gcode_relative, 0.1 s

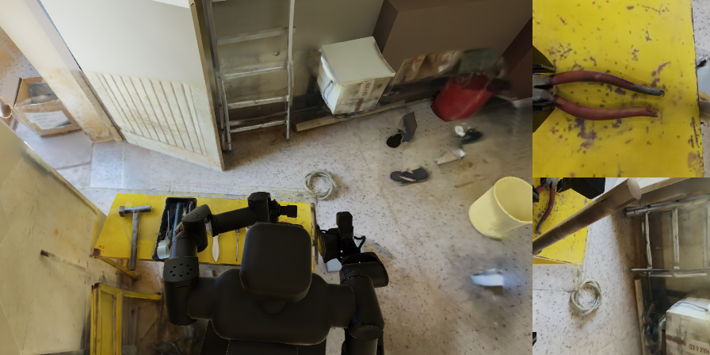R 352 -227 242, 79 13 -60, 16 -99 0, 105. L 433 -9 21, 5 -24 -97, -100 4 -6, 29. Camera -122 15 1332, 53 2 -85, 6 -100 1

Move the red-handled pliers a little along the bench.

T2 G91 G1 X0.1 Y0.1 Z-0.5 A0.0 B-0.1 C-0.1 S16.0
